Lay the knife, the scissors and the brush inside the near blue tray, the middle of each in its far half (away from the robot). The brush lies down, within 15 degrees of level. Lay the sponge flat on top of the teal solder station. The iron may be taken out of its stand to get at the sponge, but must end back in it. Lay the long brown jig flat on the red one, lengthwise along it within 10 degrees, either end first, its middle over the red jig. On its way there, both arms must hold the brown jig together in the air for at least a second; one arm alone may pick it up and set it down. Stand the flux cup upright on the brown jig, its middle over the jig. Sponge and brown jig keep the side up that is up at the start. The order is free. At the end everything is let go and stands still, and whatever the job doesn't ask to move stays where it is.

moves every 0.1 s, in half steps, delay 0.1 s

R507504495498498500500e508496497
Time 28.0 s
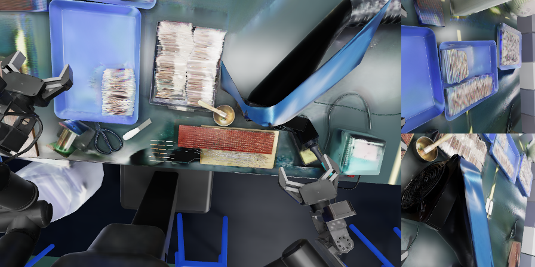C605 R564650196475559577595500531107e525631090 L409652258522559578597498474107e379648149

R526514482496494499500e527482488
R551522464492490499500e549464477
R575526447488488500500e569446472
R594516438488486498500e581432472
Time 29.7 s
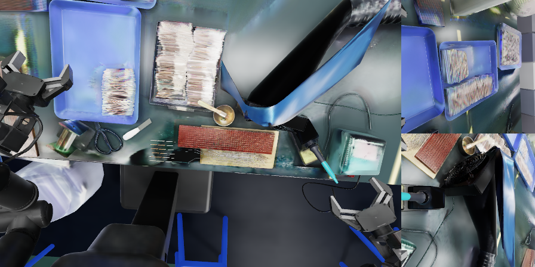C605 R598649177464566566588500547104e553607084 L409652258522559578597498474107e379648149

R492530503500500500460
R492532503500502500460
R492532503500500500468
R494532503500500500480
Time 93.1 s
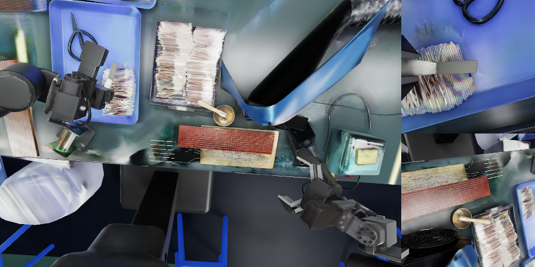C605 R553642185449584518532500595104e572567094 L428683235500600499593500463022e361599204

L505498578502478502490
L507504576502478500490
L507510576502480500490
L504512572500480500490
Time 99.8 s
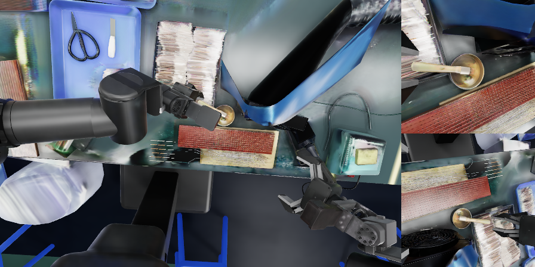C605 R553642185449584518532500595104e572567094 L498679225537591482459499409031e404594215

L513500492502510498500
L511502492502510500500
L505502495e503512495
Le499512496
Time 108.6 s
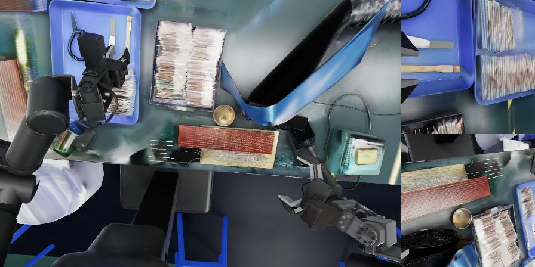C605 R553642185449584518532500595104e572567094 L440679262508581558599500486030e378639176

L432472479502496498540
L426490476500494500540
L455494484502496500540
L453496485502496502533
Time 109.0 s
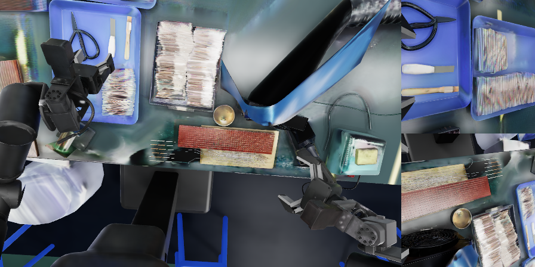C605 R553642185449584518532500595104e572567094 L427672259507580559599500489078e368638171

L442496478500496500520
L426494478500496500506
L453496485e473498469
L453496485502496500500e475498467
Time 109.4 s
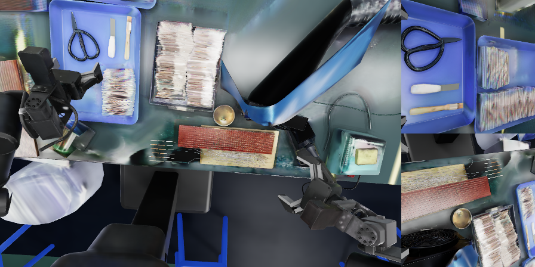C605 R553642185449584518532500595104e572567094 L416671256505580560600500491104e360636165

L444494478
L424494477502494500500
L451496485
L453498483
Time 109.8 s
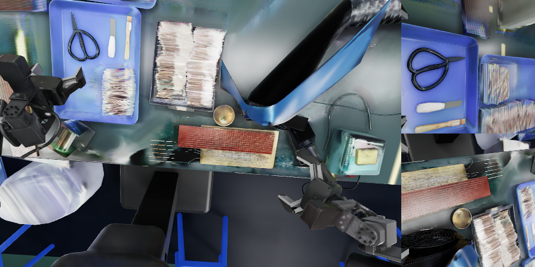C605 R553642185449584518532500595104e572567094 L405669252504579561600500494104e353634158

L442496478500498500500
L424492479500494502500
L455496482
L453496485502496500500
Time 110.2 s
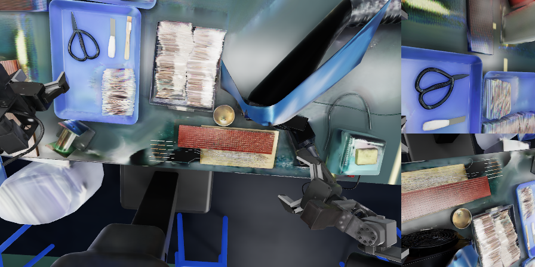C605 R553642185449584518532500595104e572567094 L394668249502579561600500496104e346629151

L442496478
L424494477500494502500
L451496483e487486466
L455496482e489488463
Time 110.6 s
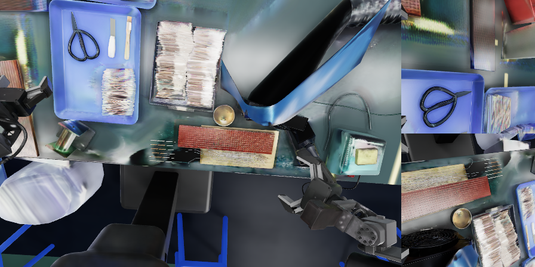C605 R553642185449584518532500595104e572567094 L383667245501578562600500499104e340624143

L444494478502498498500
L426492476502494502500
L453496483
L453498483
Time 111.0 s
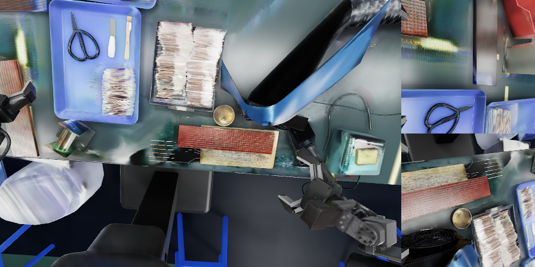C605 R553642185449584518532500595104e572567094 L372666242499578563600500501104e337621135

L442498478502498500500
L425498472502494502500
L455500480
L460510475
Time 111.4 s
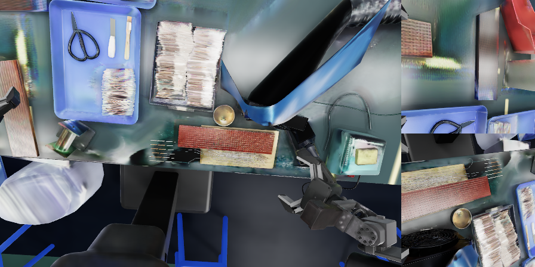C605 R553642185449584518532500595104e572567094 L361666238498577564600500503104e336617127

L453520466500498500500
L441526456
L463518471
L473528469500498500500e515500463
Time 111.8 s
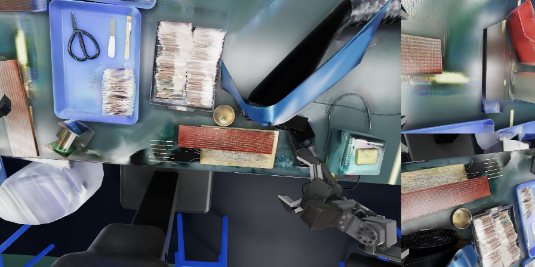C605 R553642185449584518532500595104e572567094 L352669232497577564600500504104e338615119

L474540461e521500452
L475550451
L481534466
L488530471
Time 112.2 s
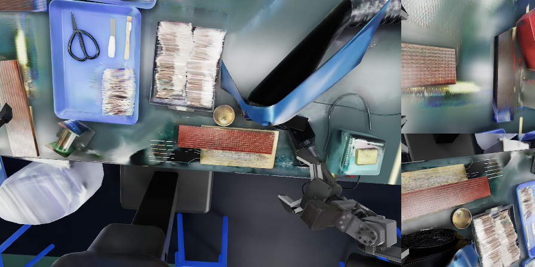C605 R553642185449584518532500595104e572567094 L347676226497576565600500504104e341614111

L492530475
L494532473
L497526478
L497520482
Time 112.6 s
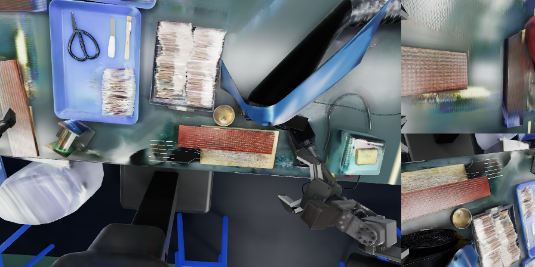C605 R553642185449584518532500595104e572567094 L345681221497576565600501505104e342613107

L498518486
L496514488
L498514488
L498514488
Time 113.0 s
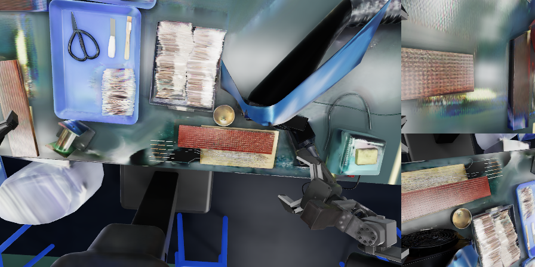C605 R553642185449584518532500595104e572567094 L344684219497576565600501505104e343613106

L498514486
L499510490
L501506494
hold
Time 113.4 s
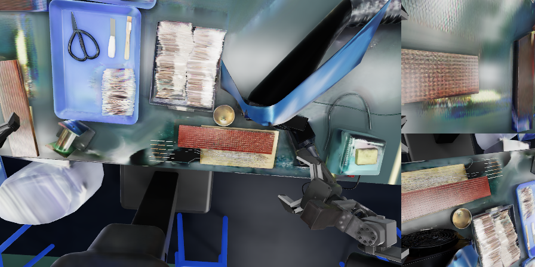C605 R553642185449584518532500595104e572567094 L344686218497576564600501505104e343613105

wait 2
L508520501
L514536502
L517538504
L513528504500502498500
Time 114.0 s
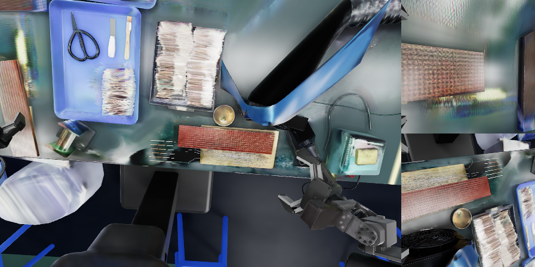C605 R553642185449584518532500595104e572567094 L345691217497577564600500504104e344614105

L509522505
L505518503
L503514504
L501514504
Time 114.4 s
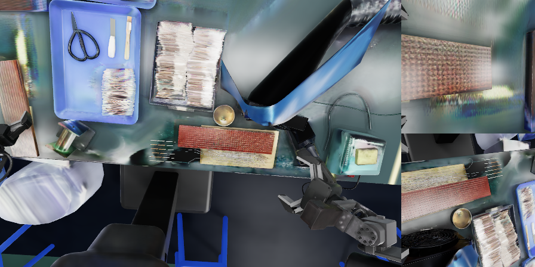C605 R553642185449584518532500595104e572567094 L347696217498577564600500504104e345616106

L501514504
L501514504
L501510504
L500504502500500500466
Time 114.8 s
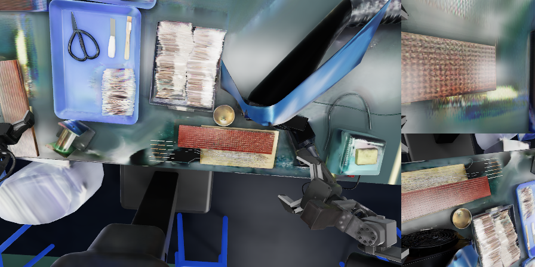C605 R553642185449584518532500595104e572567094 L347699218498577564600500504104e345617107

L500500502500500500466
L500498502502500500473
L500500502500500500486
L500500502500500500486
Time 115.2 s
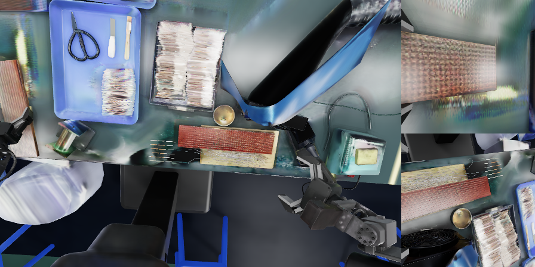C605 R553642185449584518532500595104e572567094 L347699218498577564600500504085e345617107

L500500500500500500486
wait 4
L505452505
L509404509
L509368519
L507366519505502503490
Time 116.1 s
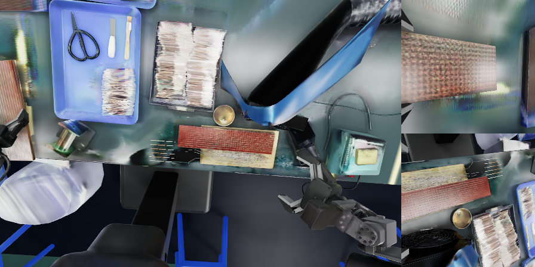C605 R553642185449584518532500595104e572567094 L349688218499578563600498504085e344614106

L529380516505514503490
L551392517505524503490
L566432511502532502490e482488517
L568462508504534501490e484492518
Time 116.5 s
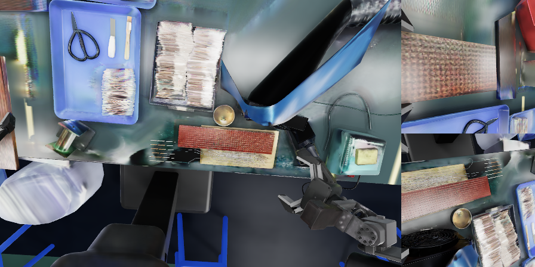C605 R553642185449584518532500595104e572567094 L357667220506578563600499492085e340610107

L551480507502524500490
L557488504502526500490
L567496500502532502490
L559498500502526500490
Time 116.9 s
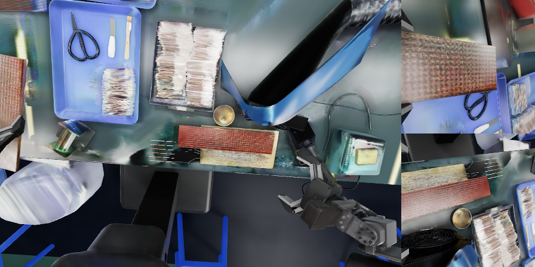C605 R553642185449584518532500595104e572567094 L369664221518577561596499472085e336607111

L557498500500526500490
L567498500500532500490
L559496500502526500490
L557496500502524500490
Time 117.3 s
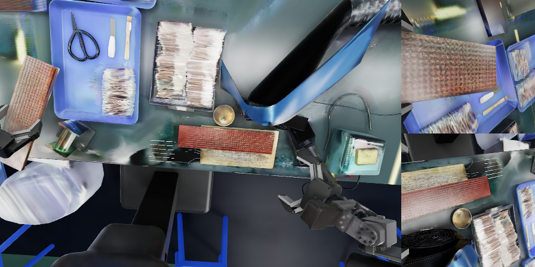C605 R553642185449584518532500595104e572567094 L381665220530577556589499454085e332604117

L568498498502530500490
L564496499502528500490
L564498497502526500490e488500544
L572498496502526500490e487500552
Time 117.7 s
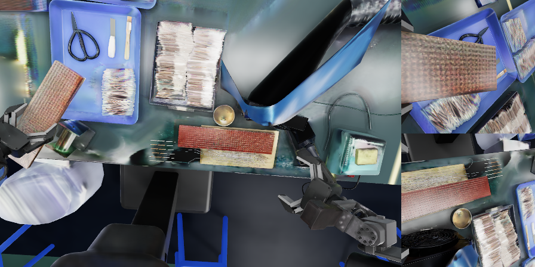C605 R553642185449584518532500595104e572567094 L393666219539577550579499439085e328602125

L576498493502528500490
L574498493504528499490
L574500491502526500490
L573502489502526500490
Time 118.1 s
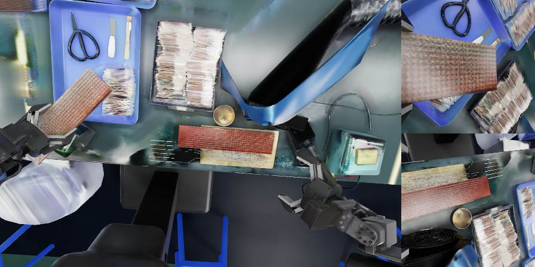C605 R553642185449584518532500595104e572567094 L407666217548577541566499425085e326600137

L550500495502518500490
L550500495502516500490
L564502493502518500490
L579498489502522498490
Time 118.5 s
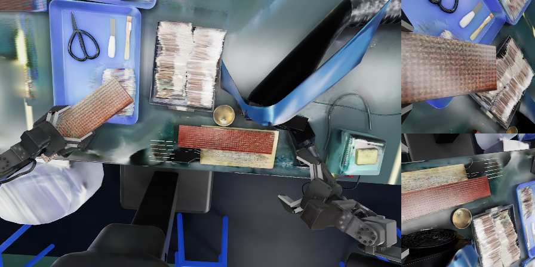C605 R553642185449584518532500595104e572567094 L418669214552578534555499417085e327602147

L560492493503516495490
L560494493503516495490
L567502488502518500490
L580500482502520498490
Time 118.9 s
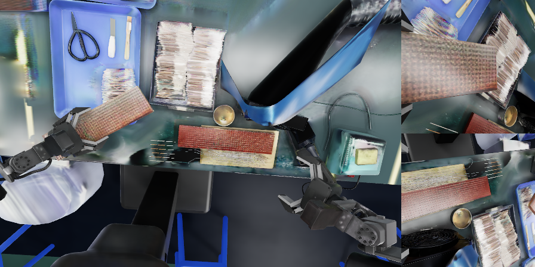C605 R553642185449584518532500595104e572567094 L430670211556578527544499410085e333613152

L559494489503514495490
L557498488502514498490
L564502485502516500490
L578502481501520496490
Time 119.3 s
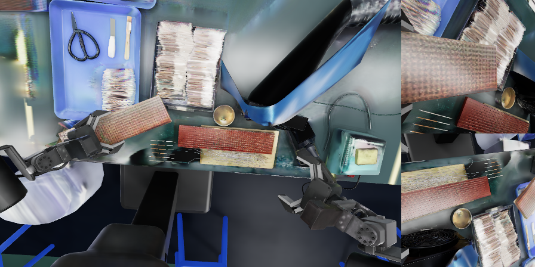C605 R553642185449584518532500595104e572567094 L442671208559578521534499406085e340622158

L555500488502514498490
L553502488502512500490
L565502487502516498490
L576502479499520496490
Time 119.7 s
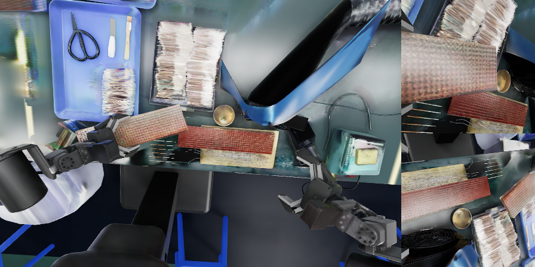C605 R553642185449584518532500595104e572567094 L454673205561577515524499403085e348628164

L553500488502514498490
L553502488502512500490
L562506485502514500490
L577504477502518498490
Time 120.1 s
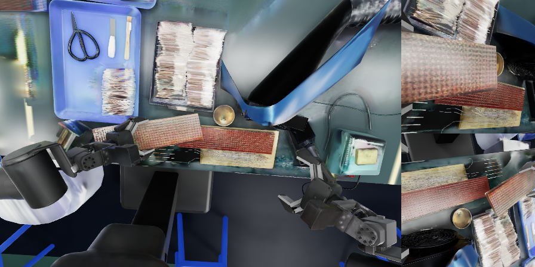C605 R553642185449584518532500595104e572567094 L465675201563577508514499401085e357632171

L553502486502514498490
L553504486500512498490
L563508487502512500490
L572508480502514498490
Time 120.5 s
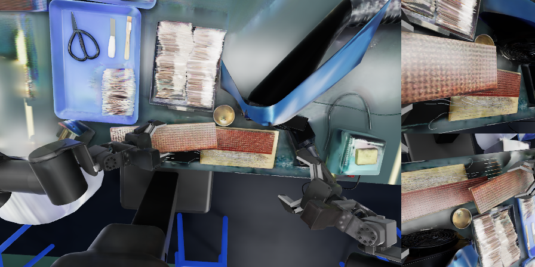C605 R553642185449584518532500595104e572567094 L477677198563577502505499400085e366634176

L553506486502510498490
L543506490500506498490
L541504490500506498490
L539502490502506498490e531500518
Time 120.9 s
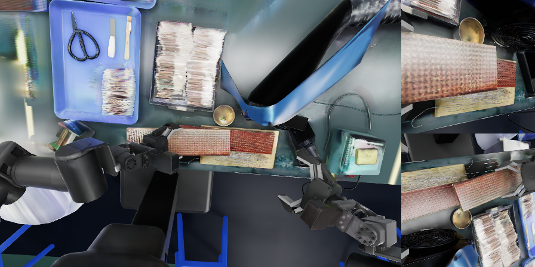C605 R553642185449584518532500595104e572567094 L487680194564577498498499400085e375636180

L533500493
L528498496502504500490
L522498497
L518498499
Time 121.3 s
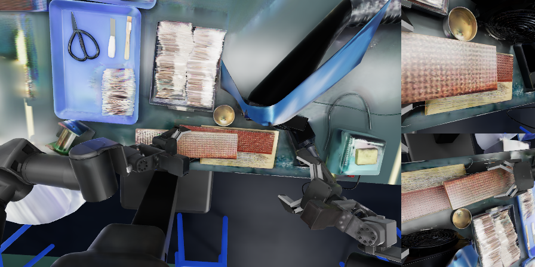C605 R553642185449584518532500595104e572567094 L492682192563577496496499400085e380637182

L518498497502502498490
L520496497
L520496497500504498490
L516494500
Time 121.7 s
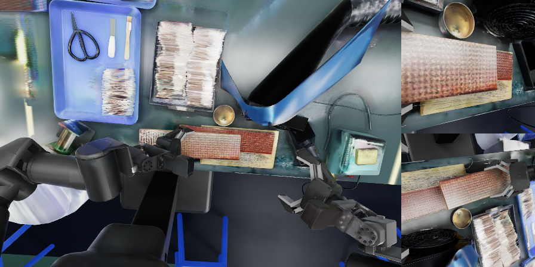C605 R553642185449584518532500595104e572567094 L495683191563578496494499400085e382637182

L510494503
L507492503
L506492501
L506492501
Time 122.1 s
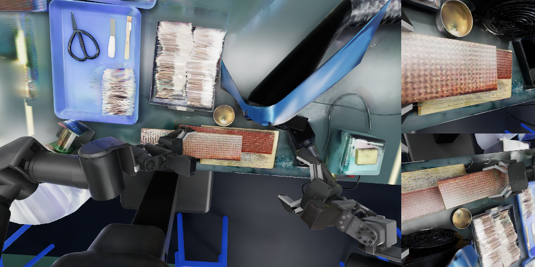C605 R553642185449584518532500595104e572567094 L495683191563578495493499400085e383637183

L506492501
L504492501
L502494502
L502496502
hold
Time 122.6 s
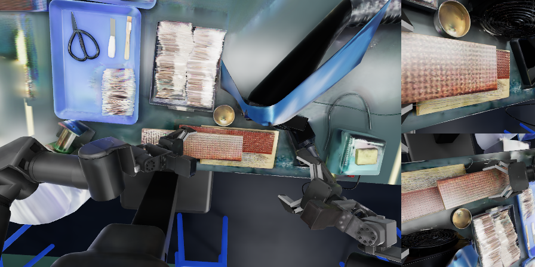C605 R553642185449584518532500595104e572567095 L496682191564577495493499400085e383637183

hold
R489516506498496500500e508504513
R454552519496490499500e527514545
R413592529495482495500e544524581
R380614523495472493500e548532608
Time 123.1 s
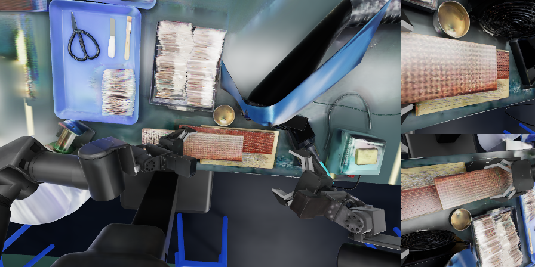C605 R548650188450585515528500596104e576569101 L496682191564577495493499400085e383637183

R372612506495468493500e541534619
R386592492499470494500e527530605
R423558487499480496500e514520569
R468524488498492498500e504510530
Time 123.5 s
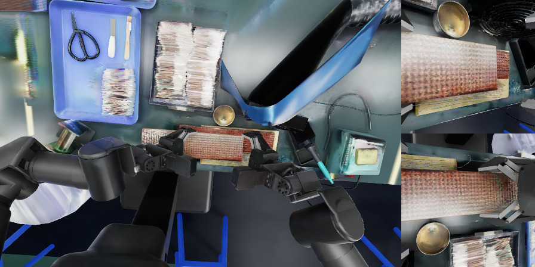C605 R525669190453588505510499600104e583575120 L496682191564577495493499400085e383637183

R493504497
hold
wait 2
R500510500
R500518498
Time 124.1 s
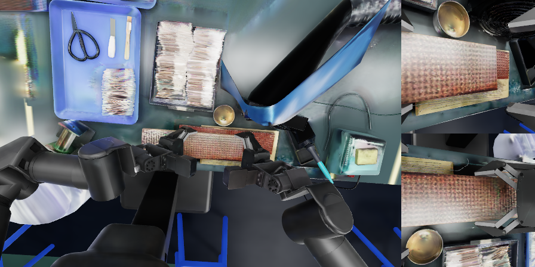C605 R523671190453588504508500600104e583576124 L496682191564577495493499400085e383637183

R499520496
R501520496
R501518496
R499516496
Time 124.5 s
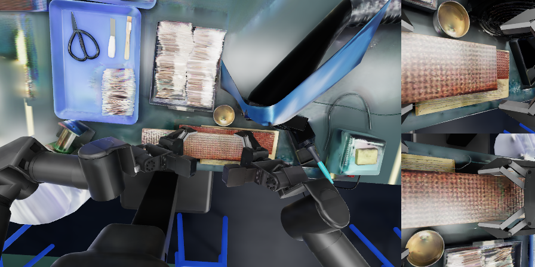C605 R523675189453588504508500600104e584576126 L496682191564577495493499400085e383637183

R499514496
R499514496
R499512496
R500510498
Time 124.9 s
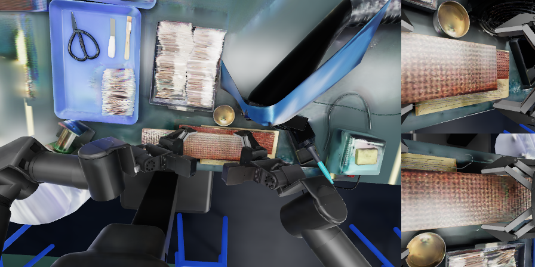C605 R523677189453588504508500600104e584577127 L496682191564577495493499400085e383637183

R500508498
R500508498
R500508498
R500508498
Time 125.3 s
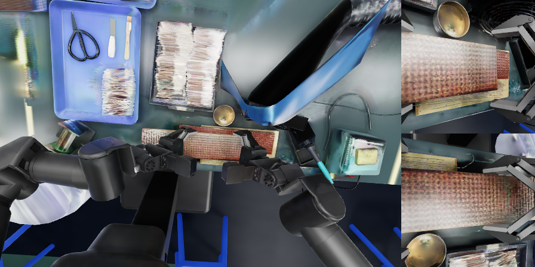C605 R523679189453588504508500600104e584577128 L496682191564577495493499400085e383637183

R500510498
R500510498
R500510498
R500508498
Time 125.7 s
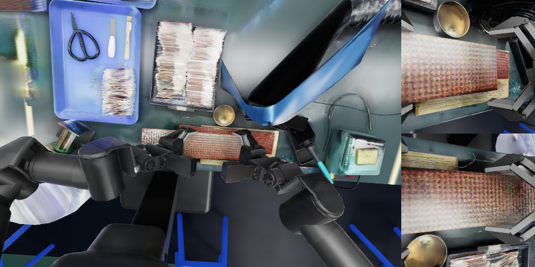C605 R523680189453588504508500600104e584578129 L496682191564577495493499400085e383637183

R500508498
R500508498
R500510498
R500506498
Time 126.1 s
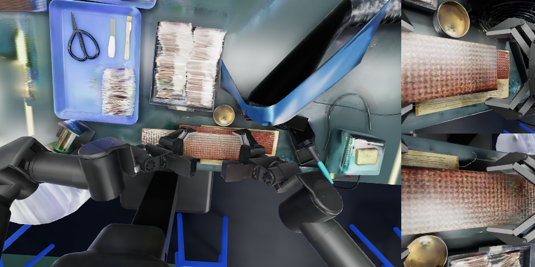C605 R523682189453588504508500600104e584578130 L496682191564577495493499400085e383637183

R500504498500498500466
R500502498500500500466
R500502498498500500473
R502502498498500500487
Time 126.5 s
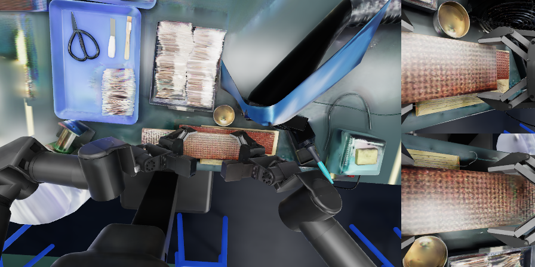C605 R523682189454588504507499600084e584578131 L496682191564577495493499400085e384637183

R500500498498500500487
R500500498500500500487
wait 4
R512504498 L512504500
R524510499 L522508501
R522510499 L522510501
R522510499 L522510501
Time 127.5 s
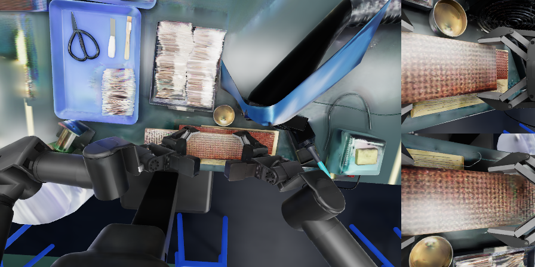C605 R526683189453588504507500600084e584578130 L499683191564577495493499400085e386637183

R526510498 L526510500
R524510499 L522510501
R522508499 L520510501
R520508499 L520508501
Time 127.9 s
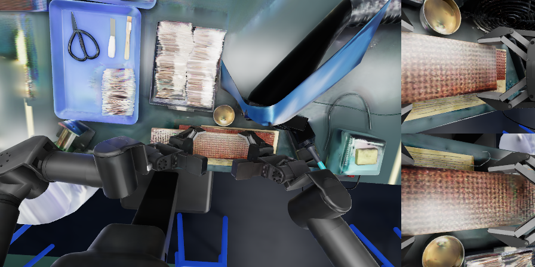C605 R530685189453588504507500600084e584578130 L503685191564577495493499400085e390638183

R520510499 L520510501
R514508500 L514508500
R512508500 L512508500
R512508500 L512510502
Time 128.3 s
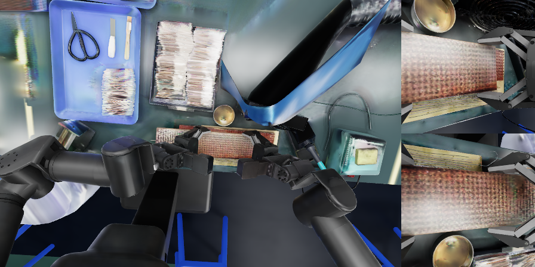C605 R534687189453588504507500600084e584578129 L507686191564577495493499400085e393638183

R512510500 L512510500
R510510501 L510510501
R510508501 L510510501
R508506499 L506506501
